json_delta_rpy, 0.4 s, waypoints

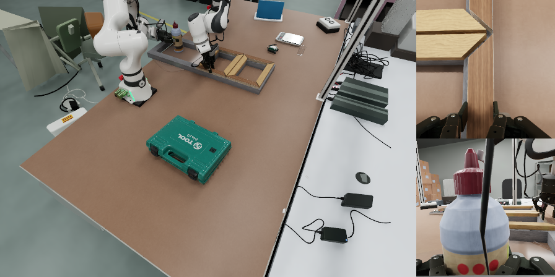R -86 55 102, 97 24 -1, 24 -97 -1, 68. L 287 -112 58, 31 1 -95, 4 -100 0, 37. Camera 876 -1126 869, -31 51 -80, 86 51 -1

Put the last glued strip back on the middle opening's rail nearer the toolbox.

{"right": {"position": {"x": -11.9, "y": -3.0, "z": 3.2}, "grip": 1.00}, "left": {"position": {"x": 0.7, "y": 0.9, "z": 15.4}, "rotation": {"roll": 0.2, "pitch": -0.2, "yaw": 0.0}, "grip": 0.67}}
